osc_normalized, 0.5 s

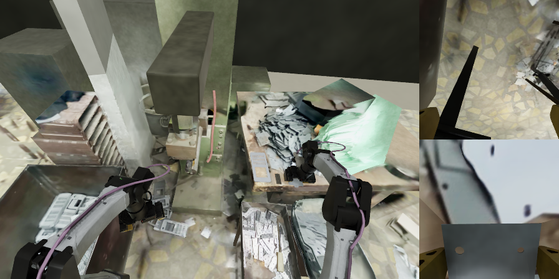R 498 -359 15, 18 2 -98, 0 -100 -2, 69. L 210 278 99, -1 0 -100, 42 -91 0, 94. Camera -50 28 822, 70 5 -72, 8 -100 1

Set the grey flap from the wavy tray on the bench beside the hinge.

[0.006, -0.001, 0.001, 0.000, 0.012, 0.002, -0.69, 0.000, 0.000, 0.000, 0.000, 0.000, 0.000, -1.00]
